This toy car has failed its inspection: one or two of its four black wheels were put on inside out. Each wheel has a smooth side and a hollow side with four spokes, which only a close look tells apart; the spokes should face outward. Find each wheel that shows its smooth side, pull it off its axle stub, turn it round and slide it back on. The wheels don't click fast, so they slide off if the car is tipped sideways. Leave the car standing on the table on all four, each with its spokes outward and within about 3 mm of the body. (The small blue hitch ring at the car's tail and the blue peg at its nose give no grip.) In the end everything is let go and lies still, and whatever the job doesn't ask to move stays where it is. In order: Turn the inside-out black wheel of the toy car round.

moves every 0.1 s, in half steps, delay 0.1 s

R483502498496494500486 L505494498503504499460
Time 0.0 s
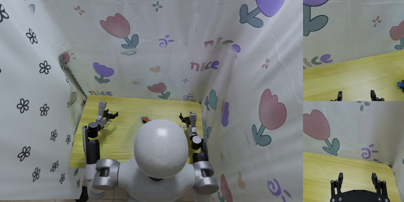C559 R569782386491528595599498510070e579772244 L429778386525557578596497471069e419768262

R465504497491490500486 L510488494505510498460
R425504496486476497491 L521474486514522496460
R391508491478464495500 L530462482520530493476
R382508491476462494500 L529462479518530492488
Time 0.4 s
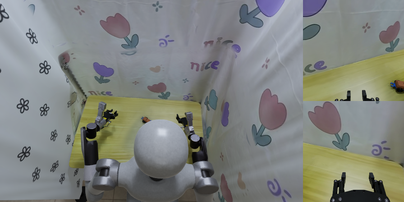C559 R555786384477541588597498526057e582772249 L434772384540547579590498456020e417767259

R383504494477462492500 L529462479518530492500
R386504493478460490500 L531462480519532490500
R389506495479460489500 L531462480517532489500
R394508495481462485500 L528462481517532486500
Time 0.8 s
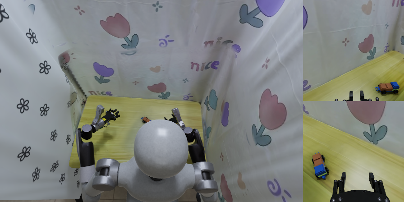C559 R531789381457558569585500552057e587772265 L442763380561532572577498436017e413764258

R394508495482462483500 L529458484517532484500
R398508495482462483500 L529458484515532485500
R403508498483464482500 L534456484515532485500e464478524
R422504501489470483500 L534456484514530483500e460474524
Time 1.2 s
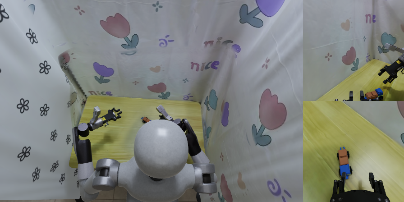C559 R509793377449573546568502573057e589768287 L449753375580515558558499419017e410763262

R440502502492476485500 L533464481511532483500
R469504506496484486500 L525468486509526487500
R485500510500490491500 L520470493508520489500e473478524
R494500503 L515480494505514491500e466472513
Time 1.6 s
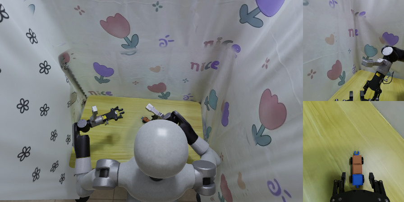C559 R500793377449578536558500582057e592760303 L455746372591501542542500409017e405760267

Re509486514 L506496497501508498500
Re508488511
R504500505 Le490492501
Le491492500
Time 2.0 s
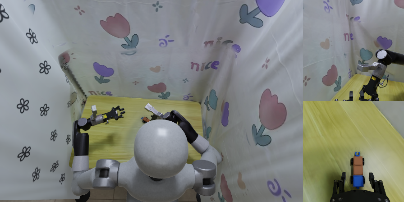C559 R500793377449578535557500582057e593758305 L456745372592500538538501408017e402757269

hold
hold
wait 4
R501514503
R499526506
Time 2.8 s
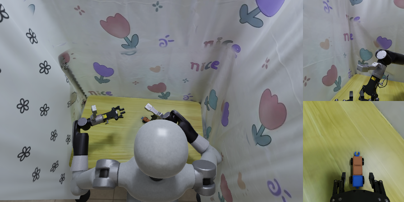C559 R499794378449578536557500582057e592758305 L456745371592500538538500408017e401756268

R498544508
R496550507
R496544503e505492507
R495534502e506490510
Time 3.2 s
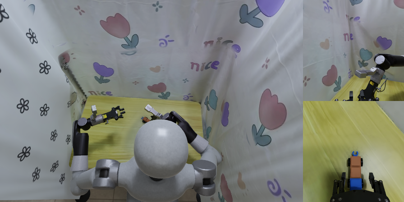C559 R498803379448578535557501582057e592758305 L456745371592500538538500408017e401756268

R502528505
R498524504
R496520503
R496514500
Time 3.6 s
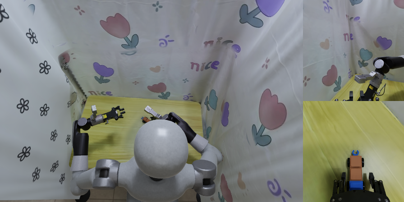C559 R498807380449579536557500582057e593757306 L456745371592500538538500408017e401756268

R495514497
R495516497e502492508
R496512498e504490509
R504504505
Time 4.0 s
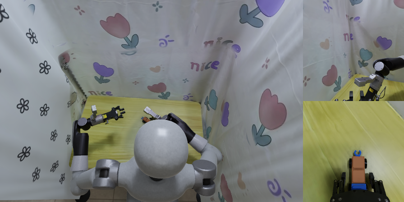C559 R497810380449579535557500582057e592757307 L456745371592500538538500408017e401756268

hold
R501496498
R500492500
R500492500
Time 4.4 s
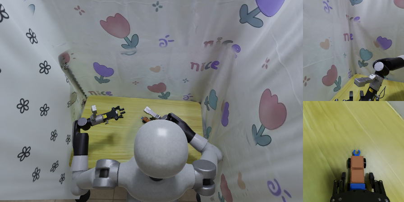C559 R497810380449579535557500582057e593756307 L456745371592500538538500408017e401756268

R501494503
hold
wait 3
R502498501500500500492
R500498500500500500492
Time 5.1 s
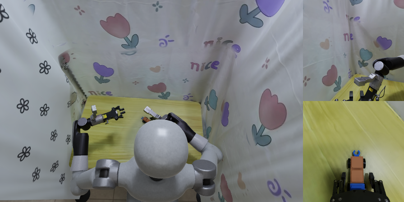C559 R498809380449579535557500582054e593756308 L456745371592500538538500408017e400756268

R500498500500500500484 Le483484498
R500498500500500500484 Le483484498
R498500499500500500484 L501504498
R498500499500500500484
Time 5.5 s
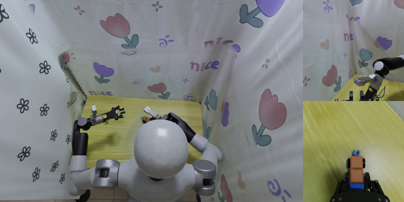C559 R498809380449579535557500582034e593756308 L456745372592500538538500408017e399754268

R498500499500500500484
R498500499500498500484
R500486500500498500492
R502474501500500500492
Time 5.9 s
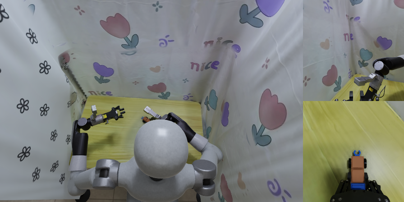C559 R498808380449579535557500582030e593756308 L456745372592500538538500408017e398753268

R501456503500500500492 Le479478498
R499446502e509480516 Le472472496
R490426506508494511490e524470515 L499506497
R484414509515486519490
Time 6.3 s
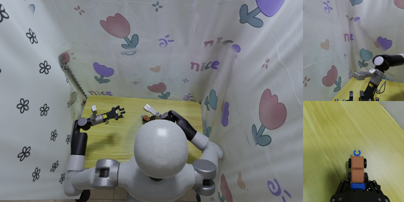C559 R496797380446577535555501583030e595753310 L456745371592500538538500408017e395751268

R480426507517484523490
R477438508516482525490 Le479476500
R478450504515480526490 Le477472501
R481452510515482526490 L498506499
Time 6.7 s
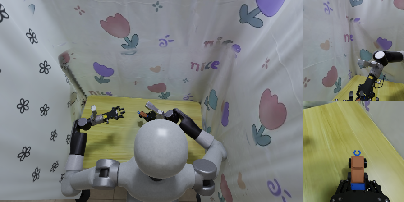C559 R491782382428560534543500590030e600749310 L456745371592500538538501408017e394749267

R480460507511484526490
R478458506510482528490
R481456506512482529490 Le486482501
R481454506512484529490 Le483478502
